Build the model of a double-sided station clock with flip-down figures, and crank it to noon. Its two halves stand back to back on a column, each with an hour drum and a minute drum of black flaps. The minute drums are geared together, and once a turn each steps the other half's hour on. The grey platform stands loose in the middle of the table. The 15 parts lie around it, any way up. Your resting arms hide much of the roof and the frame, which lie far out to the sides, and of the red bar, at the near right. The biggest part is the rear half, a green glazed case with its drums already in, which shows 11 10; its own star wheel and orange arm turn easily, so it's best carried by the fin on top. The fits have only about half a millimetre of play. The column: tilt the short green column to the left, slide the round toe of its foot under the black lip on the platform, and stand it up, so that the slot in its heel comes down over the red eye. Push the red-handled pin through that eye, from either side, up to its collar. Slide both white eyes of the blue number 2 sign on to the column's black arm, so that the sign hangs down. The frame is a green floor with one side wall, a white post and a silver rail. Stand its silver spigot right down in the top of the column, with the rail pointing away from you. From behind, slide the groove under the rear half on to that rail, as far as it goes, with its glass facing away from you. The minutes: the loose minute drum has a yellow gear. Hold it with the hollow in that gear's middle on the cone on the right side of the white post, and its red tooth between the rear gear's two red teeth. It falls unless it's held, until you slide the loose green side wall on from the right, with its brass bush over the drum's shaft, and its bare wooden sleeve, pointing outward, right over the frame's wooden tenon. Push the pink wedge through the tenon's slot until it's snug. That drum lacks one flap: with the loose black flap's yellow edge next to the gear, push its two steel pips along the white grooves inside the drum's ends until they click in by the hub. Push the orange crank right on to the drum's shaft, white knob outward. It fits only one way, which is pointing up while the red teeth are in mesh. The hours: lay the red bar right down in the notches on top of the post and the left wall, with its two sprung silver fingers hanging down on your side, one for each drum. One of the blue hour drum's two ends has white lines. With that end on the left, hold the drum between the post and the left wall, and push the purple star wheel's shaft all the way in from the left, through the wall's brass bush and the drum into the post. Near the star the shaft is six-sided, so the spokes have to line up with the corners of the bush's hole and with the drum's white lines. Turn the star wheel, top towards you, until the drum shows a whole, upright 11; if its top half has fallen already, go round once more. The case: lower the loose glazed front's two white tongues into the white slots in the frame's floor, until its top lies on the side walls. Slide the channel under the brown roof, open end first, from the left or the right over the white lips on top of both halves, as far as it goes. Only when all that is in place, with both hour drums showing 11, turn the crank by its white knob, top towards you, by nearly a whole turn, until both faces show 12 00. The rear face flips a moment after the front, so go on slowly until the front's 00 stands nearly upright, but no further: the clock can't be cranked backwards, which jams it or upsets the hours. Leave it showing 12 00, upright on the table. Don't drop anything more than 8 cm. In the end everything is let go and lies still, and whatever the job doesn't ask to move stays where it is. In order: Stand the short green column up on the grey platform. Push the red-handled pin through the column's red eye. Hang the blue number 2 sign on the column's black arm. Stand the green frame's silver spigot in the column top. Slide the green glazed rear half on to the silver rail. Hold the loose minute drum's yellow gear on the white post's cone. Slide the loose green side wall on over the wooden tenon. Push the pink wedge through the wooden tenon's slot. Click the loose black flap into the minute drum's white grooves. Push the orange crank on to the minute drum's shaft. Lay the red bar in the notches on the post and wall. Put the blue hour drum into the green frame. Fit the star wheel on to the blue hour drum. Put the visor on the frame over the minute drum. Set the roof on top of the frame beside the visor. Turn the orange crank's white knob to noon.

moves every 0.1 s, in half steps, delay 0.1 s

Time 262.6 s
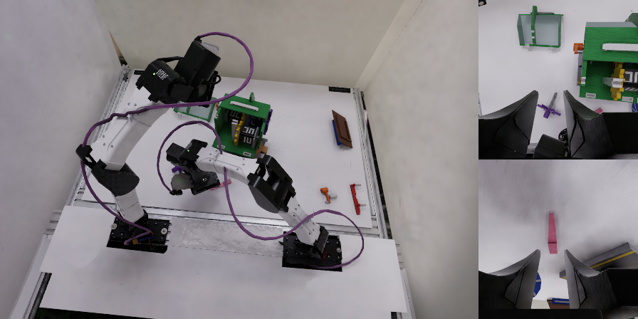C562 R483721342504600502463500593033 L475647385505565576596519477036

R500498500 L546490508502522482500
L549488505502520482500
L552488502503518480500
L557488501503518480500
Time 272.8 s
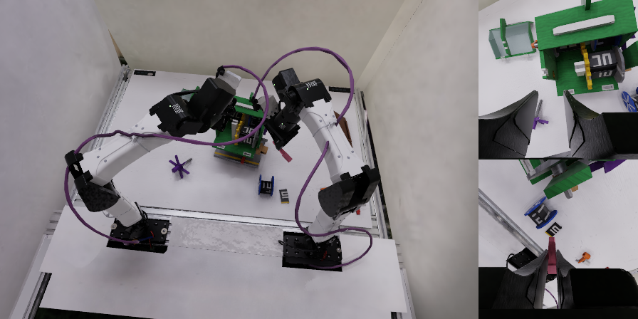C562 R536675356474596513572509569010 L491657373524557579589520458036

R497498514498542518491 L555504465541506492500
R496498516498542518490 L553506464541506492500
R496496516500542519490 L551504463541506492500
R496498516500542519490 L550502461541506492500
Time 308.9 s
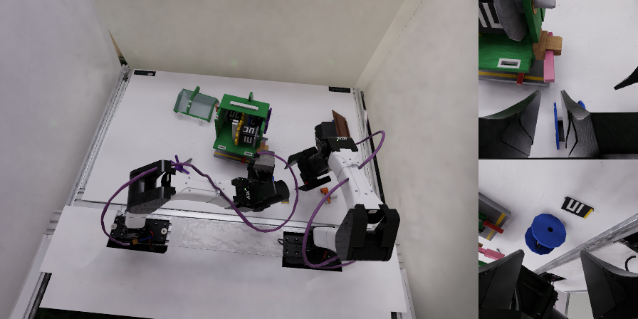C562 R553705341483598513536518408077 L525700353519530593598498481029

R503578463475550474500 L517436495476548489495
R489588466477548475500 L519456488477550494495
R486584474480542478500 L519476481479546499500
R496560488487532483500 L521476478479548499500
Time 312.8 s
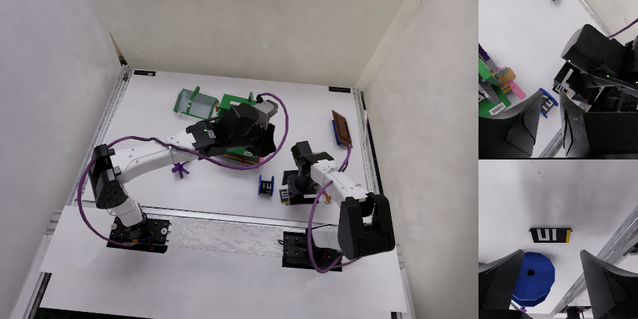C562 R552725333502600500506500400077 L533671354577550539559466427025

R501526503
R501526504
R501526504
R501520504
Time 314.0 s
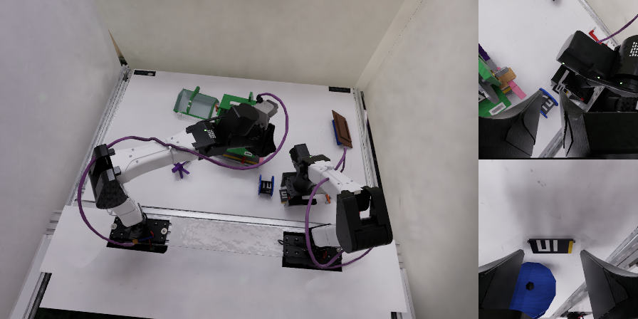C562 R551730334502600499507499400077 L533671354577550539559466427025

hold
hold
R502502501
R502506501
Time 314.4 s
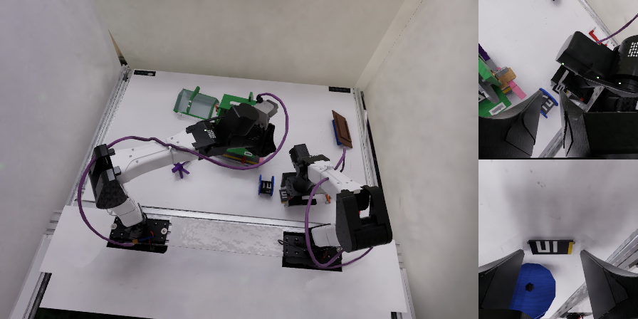C562 R552730334502600499507499400077 L533671354577550539559466427025

R502508501
R500510500
R500510500
R500510500
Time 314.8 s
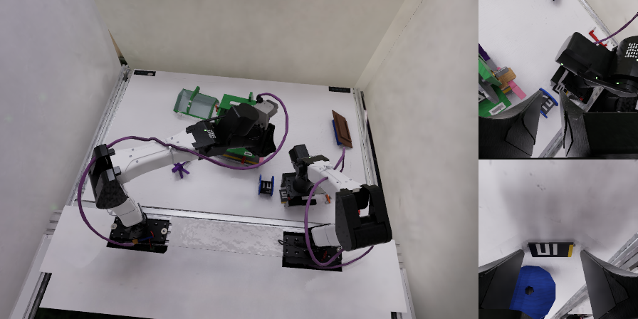C562 R552731334503600499507499400077 L533671354577550539559466427025

R500506500
R500500500
hold
R500498500
R501496498
R501494498
R501492498
R501490498
R501490498
R501490498500500500460
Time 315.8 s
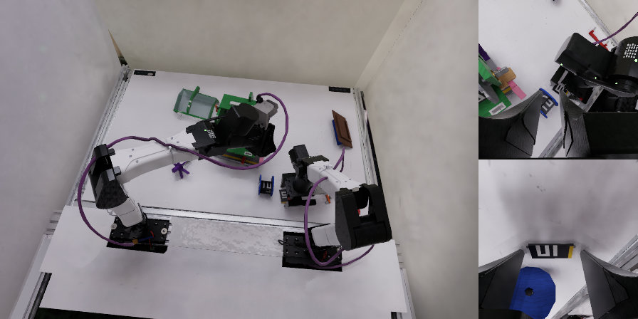C562 R552731334503600499507499400077 L533671354577550539559466427025

R502490501502500501460
R502490501502500501460
R500490500502500501460
R500492500500500500460
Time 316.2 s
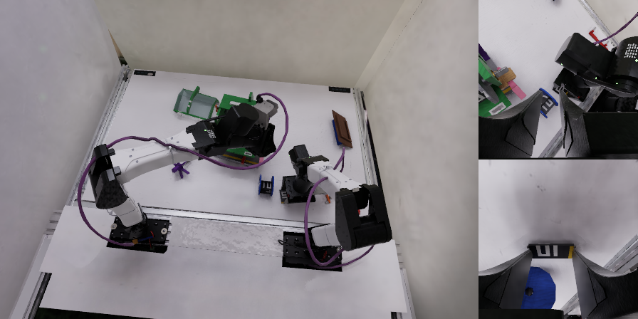C562 R552731334503600500507499400054 L533671354577550539559466427025

R502494501500500500460
hold
R501498504
R498498506
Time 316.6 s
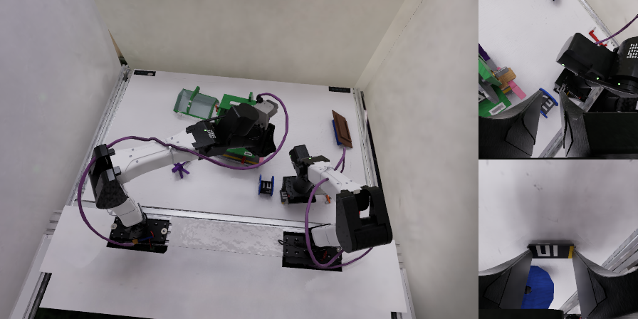C562 R552730333503600499507499400054 L533671354577550539559466427025

R498498506
R498498506
R500498506
R501498504
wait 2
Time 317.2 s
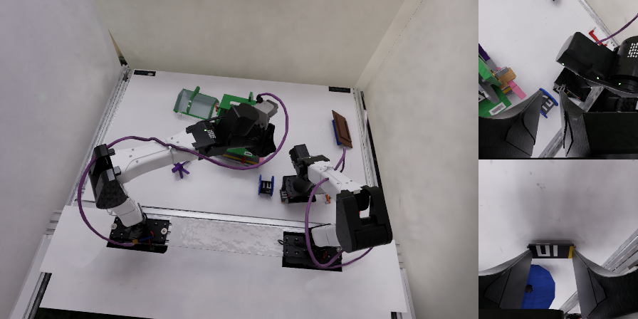C562 R552730334503600500507499400054 L533671354577550539559466427025

hold
R500480500 L481490481496496501500
R500460500 L462480459491492501500
R500442500 L444470444487490502500
R503432497507500509490 L447486428484486503500
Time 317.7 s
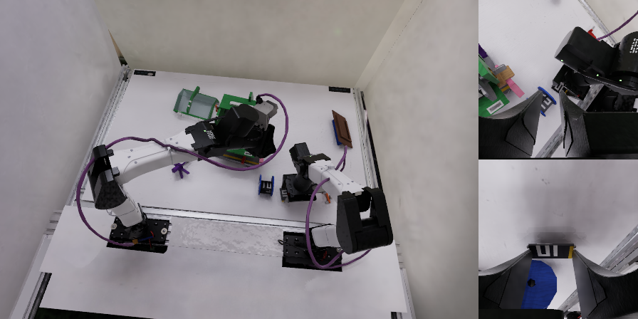C562 R551727335502600501507501400054 L532669351577551538559464428025

R506428489510498514490 L460514422482482504500
R507432486512498519490 L474548425480480508500
R500422489518496528490 L480560455483482513500
R496418494522492533490 L480546484488484510500
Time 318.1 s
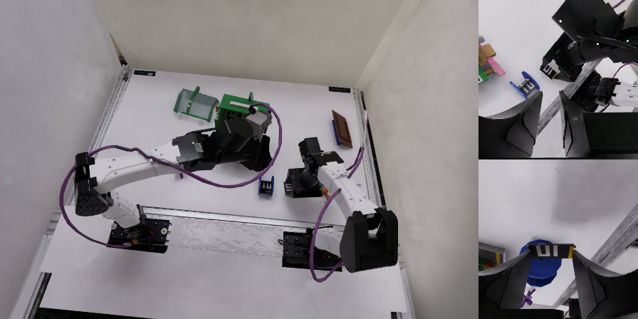C562 R554715336498599510506510401054 L529667337578551536560459431025

R491436495517492530490 L480522510494486506500
R486432497520490533490 L480518514498488506500
R482426498524486539490 L481518512497490508500
R481442500520488533490 L481518512497492508500
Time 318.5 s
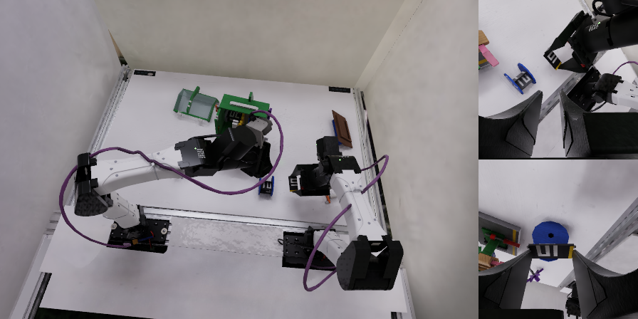C562 R555705336487597522504523403054 L529669335576553537562457435025

R475434504526488535490 L482516508498494506500
R464432506528486540490 L485512507499496504500
R456426510534486546490 L490504505
R452422517542488549490 L495494502
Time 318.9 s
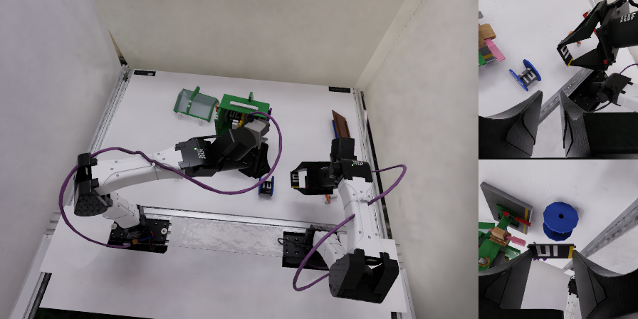C562 R554696337473590533502535406054 L527672336573556539566458437025

R438428518546486550490 L500492500
R430436524547486551490 L502492501
R429450526544488550490 L502496501
R435460526536492547490 L502496501
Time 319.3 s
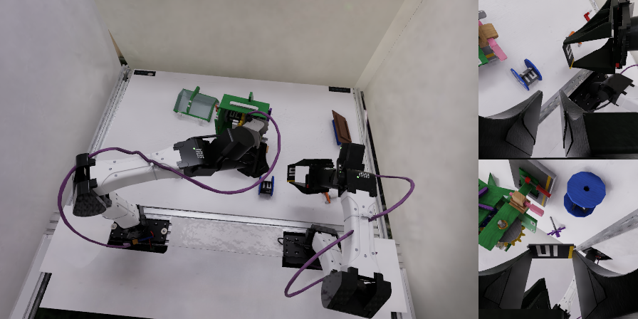C562 R548686338457576549497553415054 L526672337573556539566458437025

R442460526533492544490 L503496499
R458466523524494534490 L503496499
R463470521521494531490 L503496499
R465472519518494526490 L503496499
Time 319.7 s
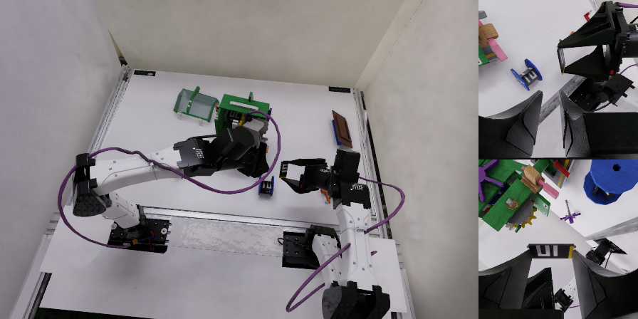C562 R542683340447562558490563423054 L526672337573556539566458437025

R465478515518494526490 L503496499
R468478512516494525490 L503496499
R470478513517494523490 L503496499
R472478513517492523490 L503496499
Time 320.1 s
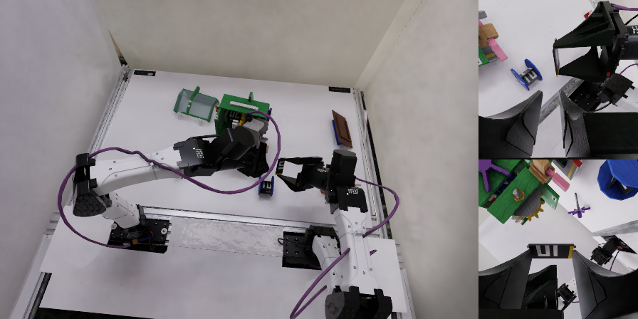C562 R539681342443554562485567427054 L526672337573556539566458437025

R473480511515492523490 L503496499
R478484507512492519490 L503498499
R482486504510492514490 L503496499
R484490503507492511490 L503498499
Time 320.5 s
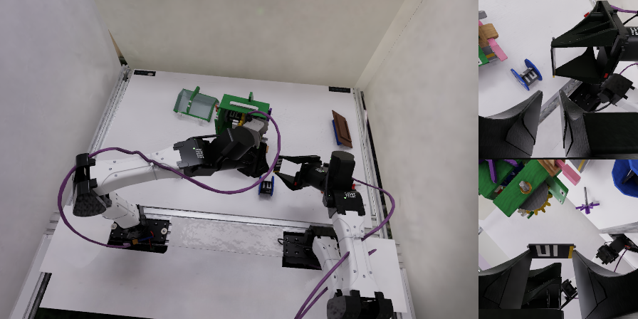C562 R537679343440547565482571432054 L526672337573556539566458437025

R485492501505492510490
R485494499503492510490
R487496500503492510490
R489496500504494508490
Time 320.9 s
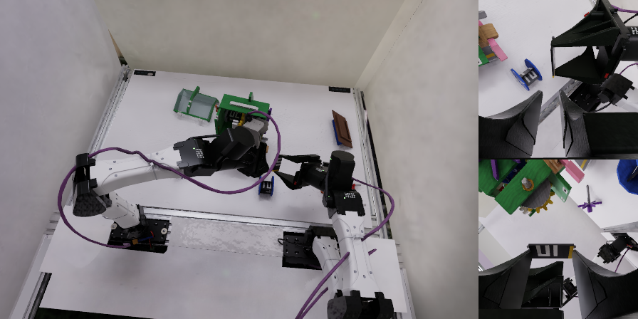C562 R537678343439546565481571432054 L526672337573556539566458437025

R491498501502496505490
R496498501
L502496501
hold
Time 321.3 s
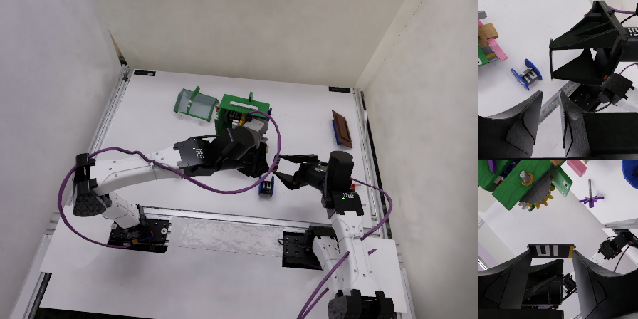C562 R535677343436543564481572433054 L526672337573556539566458437025

R502504501
R502504501
R502504501
R502504501
R502504501
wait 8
L509506505
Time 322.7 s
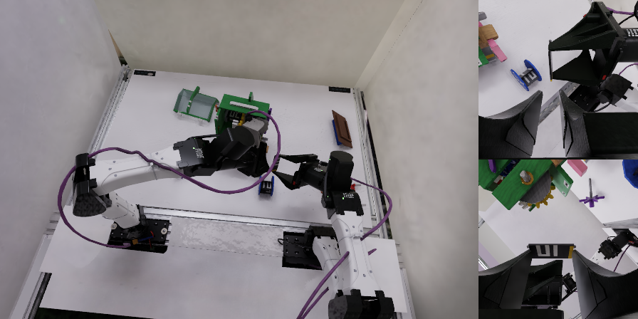C562 R535677343436543564481572433054 L526671337573556539566458437025

L517510511503502499500
L524514515
L529524519
L522526514
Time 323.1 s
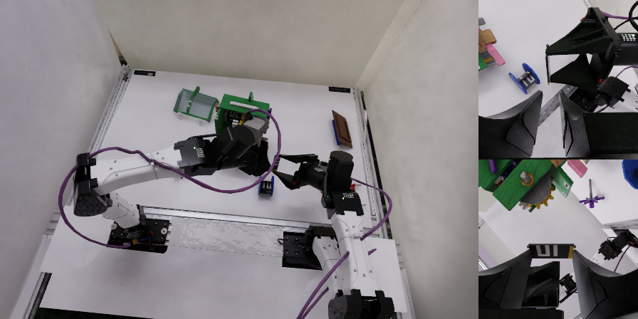C562 R535677343436543564481572433054 L528670338574554540565457437025

L521528512
L517524511
L519522511
L519526513
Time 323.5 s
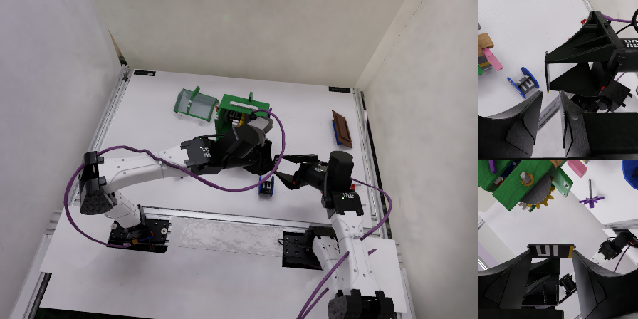C562 R535678343436543564481572433054 L531672339574554540565457437025

L519526513
L519526513
L516524510
L512522509
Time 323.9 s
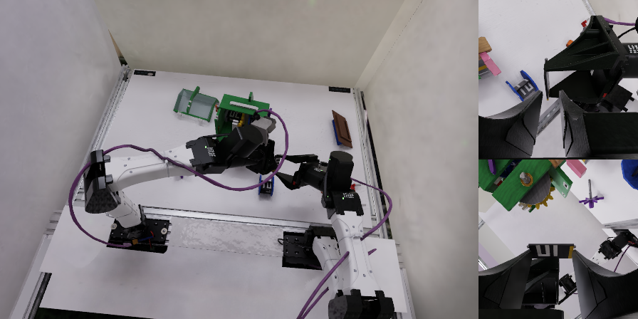C562 R535678343436543564481571433054 L533674340574554540565457437025

L506518506
L504516506
L504516506
L502516505
L502516505
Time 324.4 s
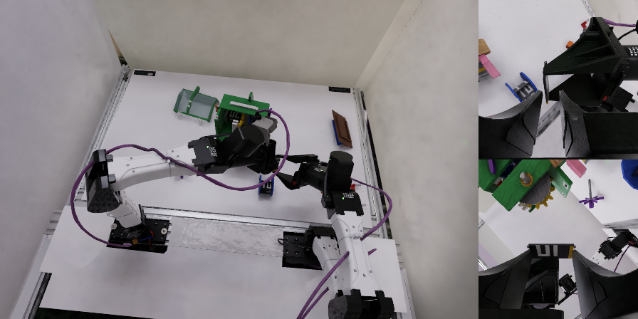C562 R535678343436543564481571433054 L534674341575554540565457437025

L501512503
L500508500
hold
hold
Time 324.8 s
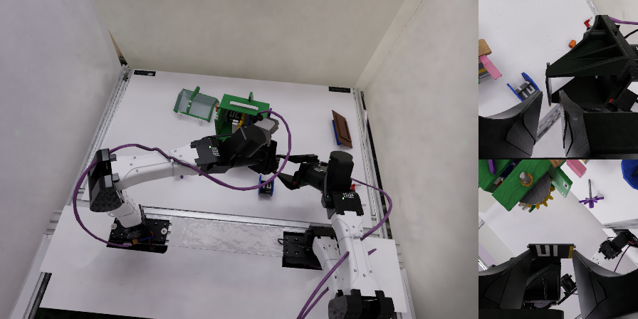C562 R535678343436543564481571433054 L534676341574555539565459436025

hold
L498502499
L498506499
L498506499
L496506499
L496508499
L494508498
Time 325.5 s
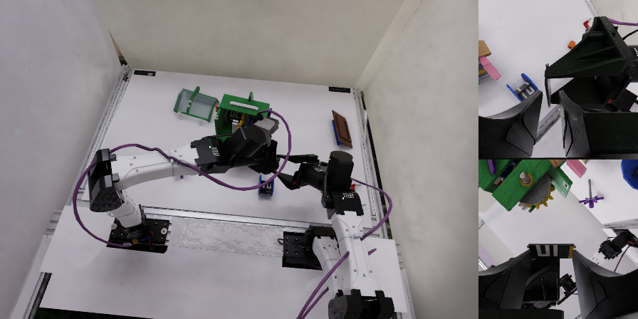C562 R535678343436543564481571433054 L534676341574554540565458436025

L494508498
L494508498
L494508498
L494508498
L496506499
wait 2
